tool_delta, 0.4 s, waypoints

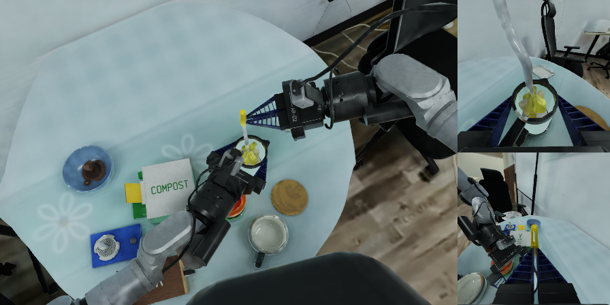R 42 603 325, -96 27 -10, -14 -16 98, 7. L 54 763 316, 51 26 82, 85 0 -52, 88. Camera 867, 0 92 38, 100 0 0

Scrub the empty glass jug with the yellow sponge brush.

R470494508500500501493 L500500500500500500487
